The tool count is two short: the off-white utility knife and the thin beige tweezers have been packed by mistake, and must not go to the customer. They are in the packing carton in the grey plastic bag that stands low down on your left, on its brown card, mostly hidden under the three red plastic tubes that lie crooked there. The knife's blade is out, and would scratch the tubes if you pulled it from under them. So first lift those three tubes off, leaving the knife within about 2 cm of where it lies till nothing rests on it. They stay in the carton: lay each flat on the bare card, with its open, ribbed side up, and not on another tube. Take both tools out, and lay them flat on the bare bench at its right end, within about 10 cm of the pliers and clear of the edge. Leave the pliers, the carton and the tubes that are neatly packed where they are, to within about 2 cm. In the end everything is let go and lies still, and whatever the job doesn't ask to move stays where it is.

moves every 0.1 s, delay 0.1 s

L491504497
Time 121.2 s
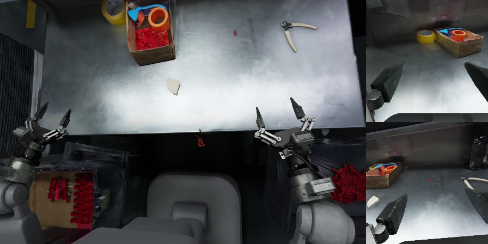C577 R528655278475525594597502526089e536668122 L365654281529526592596500470088e349666126

L481508493500501501500
L462518486499501503500e490474478
L449525480498501504500e489469475
L442531474495500504500
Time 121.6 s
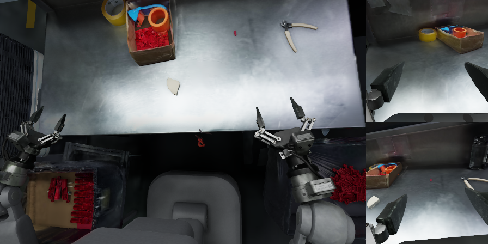C577 R528655278475525594597502526089e536668122 L354659275531527591594503467088e347660120

L441530473494498503500
L443530471494497503500
L446531469494496502500
L447533467493495501500
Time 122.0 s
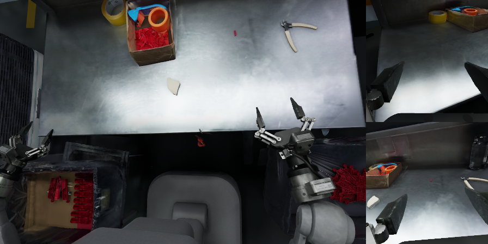C577 R528655278475525594597502526089e536668122 L335670265529534590595504468088e347653114

L448533466493494501500
L450534464492492500500
L453535463492492499500
L456536462492492499500
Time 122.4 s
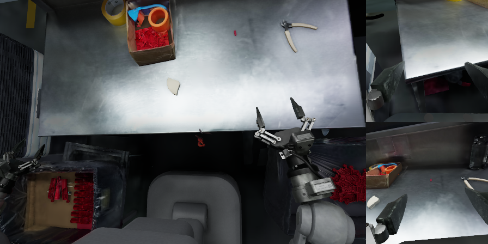C577 R528655278475525594597502526089e536668122 L316683251522543588597501476088e349649109

L457538461492490499500
L461539459492490498500
L464540458491490498500
L467541456490490499475
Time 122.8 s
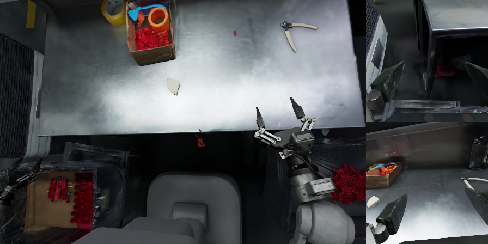C577 R528655278475525594597502526089e536668122 L300698235512552585599497488088e352646106

L470542455489490499475
L474544454488490499479
L477545454487490500492
L481547453486491501500
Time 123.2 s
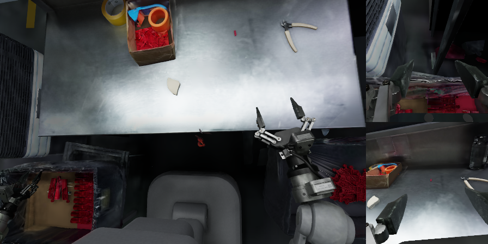C577 R528655278475525594597502526089e536668122 L289715217501565576600495503062e354643103

L484547453485492501500
L488547452484493502500
L490547453483494503500
L493546454483496503500
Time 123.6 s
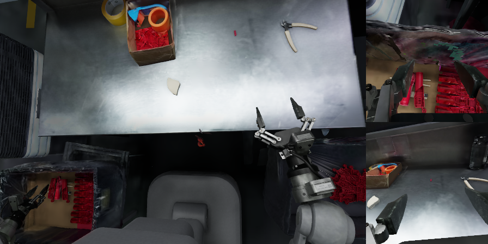C577 R528655278475525594597502526089e536668122 L282734198491580560599500514061e355641101

L495543455483497503500
L497531466487498503500
L499521477491499502500
L499510488495500501500
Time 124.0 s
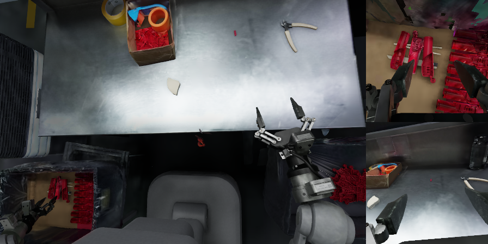C577 R528655278475525594597502526089e536668122 L281750182486590541598508518061e354640101

L499503496
hold
L499501498
L499501498
hold
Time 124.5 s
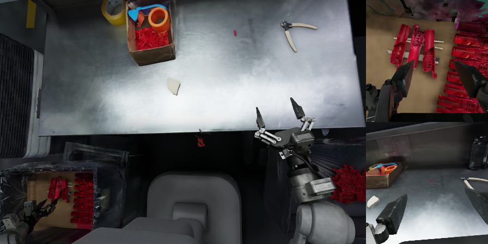C577 R528655278475525594597502526089e536668122 L280751180485591539598508517061e353640102

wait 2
L489504503497503501494
L478507506494507502494
L463511513490512504484
L453516515486515505487
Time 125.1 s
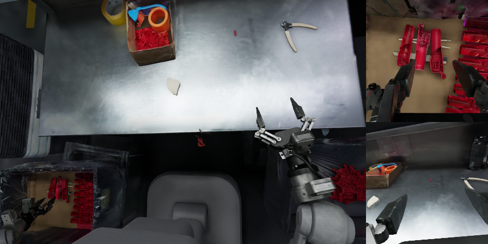C577 R528655278475525594597502526089e536668122 L272754182486594531599513506052e343639108

L459513513489512503487
L471510507492508502492
L487508498495503501500
L497503501
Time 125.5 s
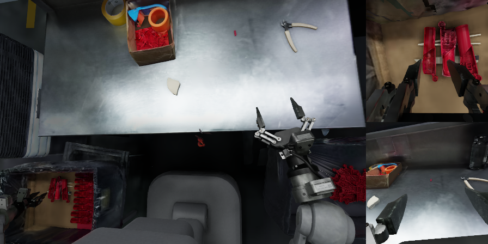C577 R528655278475525594597502526089e536668122 L258758186485597521598517491039e329638120

hold
hold
hold
hold
hold
